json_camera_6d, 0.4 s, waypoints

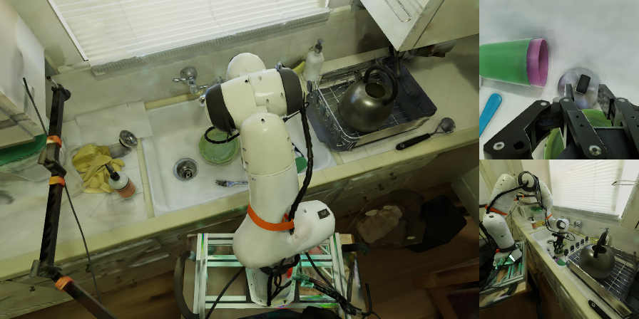R 120 2 1277, 36 80 47, -80 53 -29, 34. Camera 1075, 0 -45 -89
{"arm": {"position": [0.120, 0.002, 1.277], "rotation": [0.482, 0.270, -0.834, -0.797, 0.531, -0.288], "gripper": 0.034}}

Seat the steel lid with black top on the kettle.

{"arm": {"position": [0.108, 0.015, 1.296], "rotation": [0.446, 0.251, -0.859, -0.807, 0.528, -0.265], "gripper": 0.034}}
